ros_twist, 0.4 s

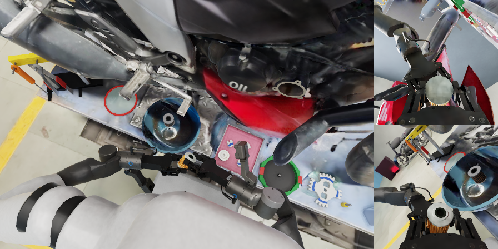R 221 70 172, 18 95 -24, 69 -29 -66, 44. L 195 86 143, 29 -96 7, 75 18 -64, 43. Camera 106 39 904, 28 12 -95, 38 -92 0

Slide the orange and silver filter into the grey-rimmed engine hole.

right_twist: {linear: {x: 0.000, y: 0.000, z: -0.001}, angular: {x: 0.00, y: 0.00, z: 0.00}}
right_gripper: {position: 0.057}
left_twist: {linear: {x: 0.000, y: 0.000, z: -0.001}, angular: {x: 0.00, y: 0.00, z: 0.00}}
left_gripper: {position: 0.000}
